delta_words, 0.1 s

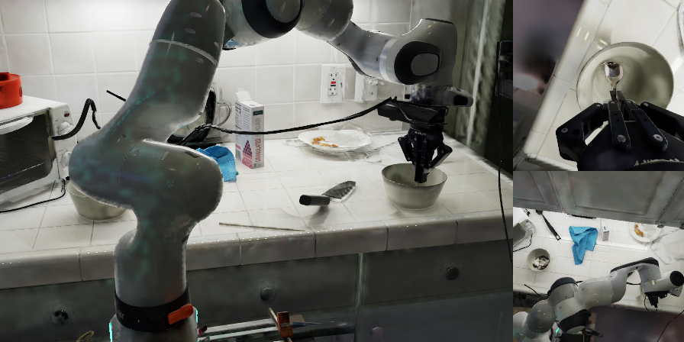R 370 510 1269, -1 100 -2, -64 1 77, 8. Camera 572, 0 36 93, 100 1 0

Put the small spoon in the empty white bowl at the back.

R right 3 down 13 tipaway 1 close 8
